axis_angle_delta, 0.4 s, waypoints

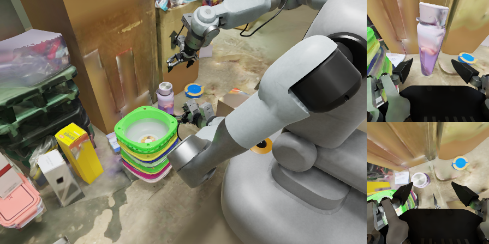R 562 -57 350, 43 -1 -90, -31 -94 -14, 92. L 513 12 186, 91 -16 -38, -17 -98 0, 91. Camera -55 651 1053, 42 -51 -74, -77 -64 0

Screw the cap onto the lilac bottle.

right position: 0.1 -0.1 0.0; rotation: 0.51 0.76 0.40 0.3; gripper: 9.2
left position: 0.0 -0.2 0.0; rotation: 0.53 -0.24 0.81 0.2; gripper: 9.2
